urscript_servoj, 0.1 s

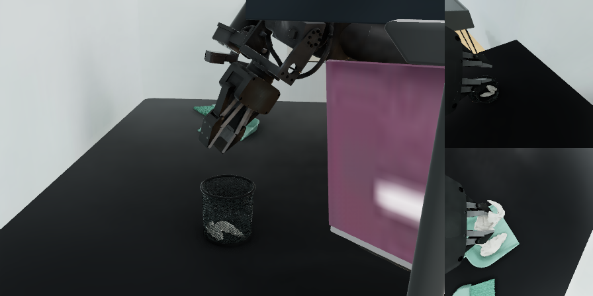R joints -47 -71 87 -132 -99 38 -49, 241 -198 59, 23 13 -96, 49 -87 0, 32. L joints 47 21 5 -158 -66 59 -62, 235 348 172, 54 15 -83, -56 -67 -48, 28. Camera 162 1009 401, 9 -94 -34, -100 -10 0
servoj([-0.8118, -1.2477, 1.5101, -2.3121, -1.7295, 0.6663, -0.8471]) # right
rq_move(179) # right
servoj([0.8243, 0.3586, 0.0927, -2.7592, -1.1602, 1.0293, -1.0744]) # left
rq_move(188) # left

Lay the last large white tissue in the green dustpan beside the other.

servoj([-0.8093, -1.2758, 1.5121, -2.3246, -1.7123, 0.6679, -0.8246]) # right
rq_move(183) # right
rq_move(186) # left
